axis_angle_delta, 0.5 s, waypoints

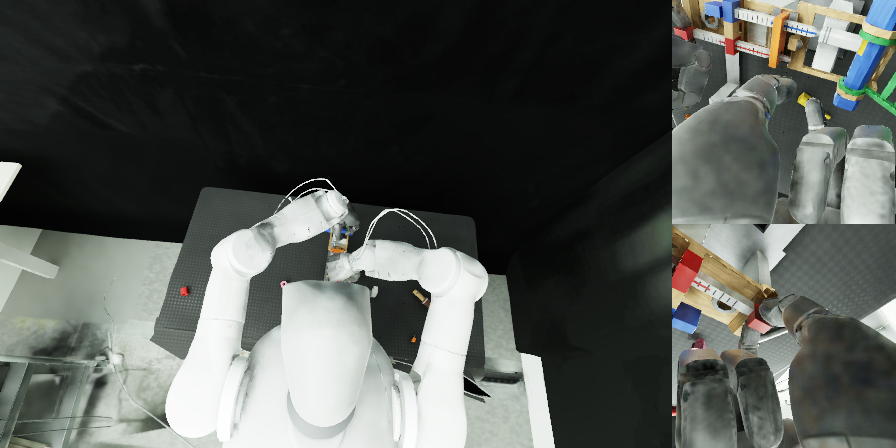R 363 -12 115, 1 2 -100, -7 -100 -2, 7, tips -38 -89 191, -35 -101 190, -21 -77 97, -3 -80 91, 17 -87 79. L 515 -18 171, -22 17 -96, 75 -60 -28, 17, tips -42 87 192, -40 110 192, -20 80 100, 0 82 92, 19 85 84. Camera 52 -12 1242, 43 2 -90, 10 -99 2

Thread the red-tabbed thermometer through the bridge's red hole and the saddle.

right position: 1.4 -0.1 0.0; rotation: 0.76 -0.17 0.63 0.1; gripper: 0.0; thumb: 0.0 0.0 0.0; middle: 0.0 0.0 0.0
left position: 0.1 0.0 0.0; rotation: -0.73 -0.29 -0.62 0.4; gripper: 2.0; thumb: 0.0 0.0 0.0; index: 0.0 -0.1 0.0; ring: 0.0 0.0 0.0; little: 0.0 0.0 0.0
